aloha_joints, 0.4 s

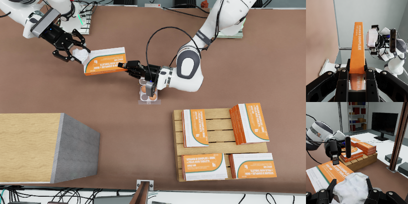R joints 15 -26 3 -153 102 140 -122, 462 -257 375, 47 81 -35, 86 -51 -1, 57. L joints -22 37 -17 -97 -100 114 44, 474 -111 317, -21 -98 0, 2 0 100, 25. Camera 876 35 1040, -32 0 -95, -2 100 0
[-0.387, 0.638, -0.298, -1.685, -1.745, 1.986, 0.774, 0.29, 0.266, -0.460, 0.056, -2.665, 1.783, 2.442, -2.126, 0.65]

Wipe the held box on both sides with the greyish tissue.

[-0.377, 0.621, -0.314, -1.664, -1.725, 1.997, 0.755, 0.00, 0.272, -0.439, 0.066, -2.681, 1.870, 2.439, -2.215, 0.19]
